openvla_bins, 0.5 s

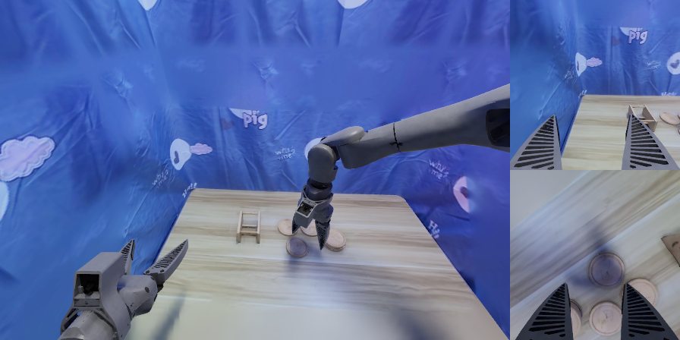R 182 232 709, 1 82 57, -78 -35 52, 94. L -232 180 496, 0 -26 96, 100 0 0, 119. Base. Camera 660, 0 -81 -58

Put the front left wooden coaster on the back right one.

111 137 131 128 121 124 202 128 128 128 128 128 128 252 128 128 128
